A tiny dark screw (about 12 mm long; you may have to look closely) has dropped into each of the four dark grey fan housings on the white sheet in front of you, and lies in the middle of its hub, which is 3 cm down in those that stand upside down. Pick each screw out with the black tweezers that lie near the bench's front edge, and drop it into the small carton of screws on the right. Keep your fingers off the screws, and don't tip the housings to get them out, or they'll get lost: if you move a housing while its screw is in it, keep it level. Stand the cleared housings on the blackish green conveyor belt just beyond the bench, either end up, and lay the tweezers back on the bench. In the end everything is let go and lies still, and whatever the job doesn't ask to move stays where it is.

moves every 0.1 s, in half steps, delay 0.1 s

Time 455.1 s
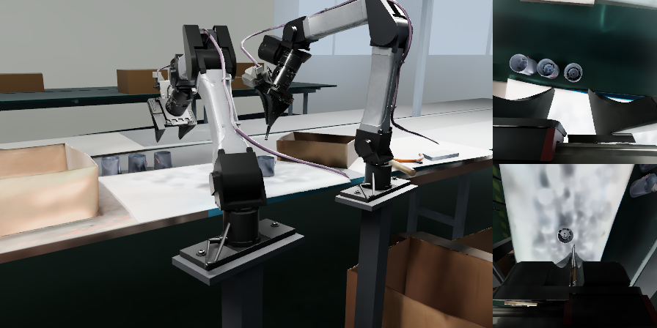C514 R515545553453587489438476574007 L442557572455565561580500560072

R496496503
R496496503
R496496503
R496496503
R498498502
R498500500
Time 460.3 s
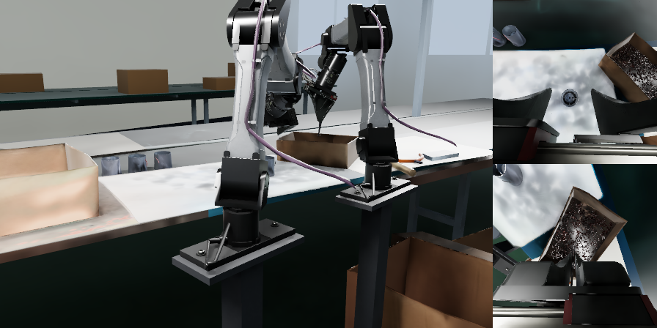C514 R558548595455589498496500600007 L513551553468547582592494539084

L495556493487496506500
L497546494489496506500
L497526494495498505500
L497508496
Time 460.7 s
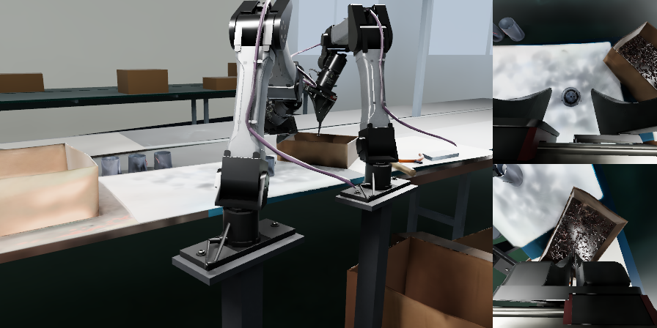C514 R558549595455589498496500600007 L512557553466550579591498541084

hold
hold
hold
hold
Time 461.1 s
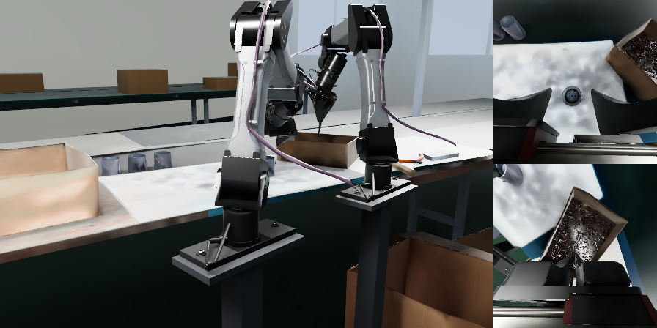C514 R558549595455589498496500600007 L512558552465550579591499541084

R500498500500500500506 L502502500
R500498500500500500506 L504504497
L505516493498498498500
L506526491495496497500
